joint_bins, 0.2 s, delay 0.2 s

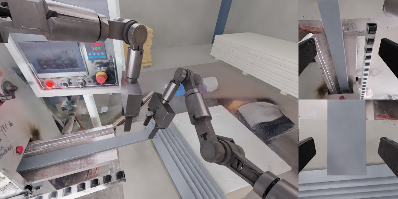R joints 165 -114 -65 -37 -4 112 -92, 550 8 303, -14 42 -90, 95 30 -1, 82. L joints -43 103 48 -61 28 -87 -149, 464 96 452, -5 20 -98, -97 -25 0, 81. Torso joints 214. Base. Camera 58 0 846, 81 1 -59, 0 -100 0

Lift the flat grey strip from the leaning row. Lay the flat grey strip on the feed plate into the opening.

128 128 131 124 124 132 126 221 129 128 128 126 128 131 128 222 131 128 128 128
